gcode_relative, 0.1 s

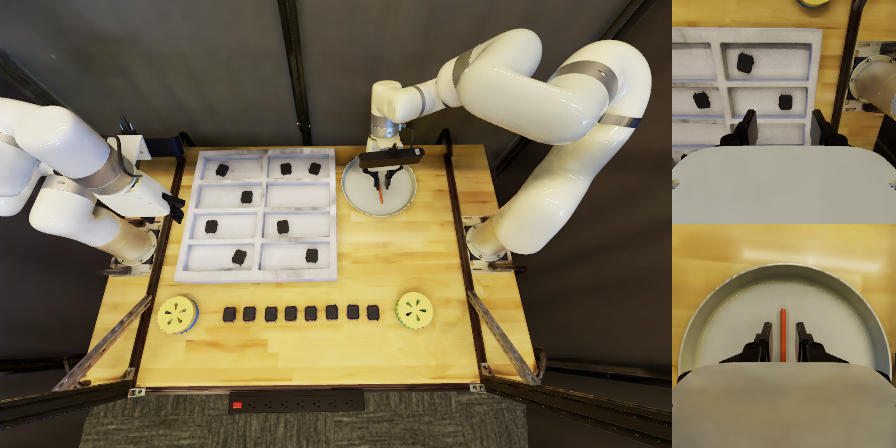R 184 -225 58, -48 -5 -88, -9 100 -1, 23. L -15 309 276, -1 0 -100, 0 100 0, 54. Camera -284 -73 886, 37 0 -93, -1 -100 0

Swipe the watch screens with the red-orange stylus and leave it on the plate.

T1 G91 G1 X1.3 Y1.3 Z22.5 A0.1 B-0.5 C-0.1 S59.7
